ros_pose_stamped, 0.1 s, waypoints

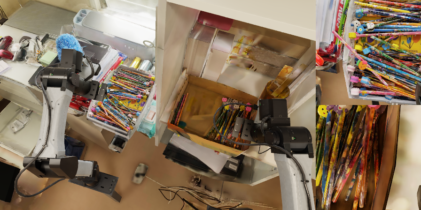R 278 -248 301, 48 1 -88, 1 -100 -1, 98. L 278 361 295, 45 1 -89, 2 -100 0, 98. Camera -97 -2 962, 50 13 -86, 28 -96 2
right_pose: {position: {x: 0.2779, y: -0.2481, z: 0.3012}, orientation: {x: -0.969, y: -0.004, z: -0.247, w: 0.006}}
right_gripper: {position: 0.0982}
left_pose: {position: {x: 0.2778, y: 0.3609, z: 0.2954}, orientation: {x: -0.972, y: -0.011, z: -0.234, w: 0.004}}
left_gripper: {position: 0.0982}

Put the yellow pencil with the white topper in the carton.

right_pose: {position: {x: 0.2813, y: -0.2419, z: 0.3012}, orientation: {x: -0.969, y: -0.004, z: -0.247, w: 0.006}}
right_gripper: {position: 0.0585}
left_pose: {position: {x: 0.2822, y: 0.3601, z: 0.2934}, orientation: {x: -0.973, y: 0.009, z: -0.230, w: 0.006}}
